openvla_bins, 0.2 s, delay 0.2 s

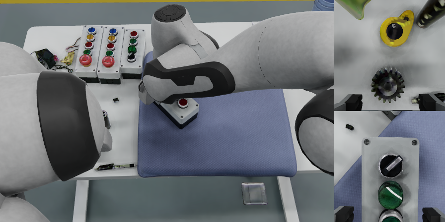R 12 -57 939, 2 54 84, 76 -55 34, 78. L -245 115 913, 0 52 85, 100 -3 2, 63. Camera 901, 0 -52 -86

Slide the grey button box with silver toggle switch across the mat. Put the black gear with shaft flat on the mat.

128 130 131 129 128 128 255 128 130 132 128 128 128 211
